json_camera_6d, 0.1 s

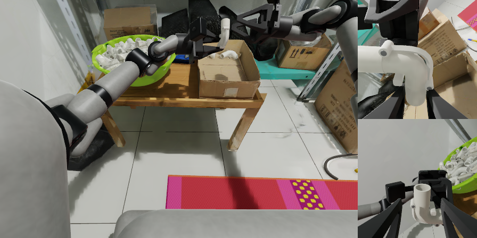R 165 -268 494, -99 -10 1, 2 -3 100, 46. L 124 -226 537, 99 -5 14, 5 100 1, 24. Base. Camera 399, 0 -70 -72
{"right": {"position": [0.165, -0.268, 0.494], "rotation": [0.099, -0.994, -0.036, 0.017, -0.035, 0.999], "gripper": 0.046}, "left": {"position": [0.124, -0.226, 0.537], "rotation": [0.142, 0.006, -0.990, 0.049, 0.999, 0.013], "gripper": 0.024}, "base": [0.000, 0.000, 0.000]}

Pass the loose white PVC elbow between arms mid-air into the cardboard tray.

{"right": {"position": [0.157, -0.268, 0.495], "rotation": [0.099, -0.994, -0.036, 0.017, -0.035, 0.999], "gripper": 0.046}, "left": {"position": [0.123, -0.226, 0.537], "rotation": [0.142, 0.006, -0.990, 0.049, 0.999, 0.013], "gripper": 0.014}, "base": [0.000, 0.000, 0.000]}
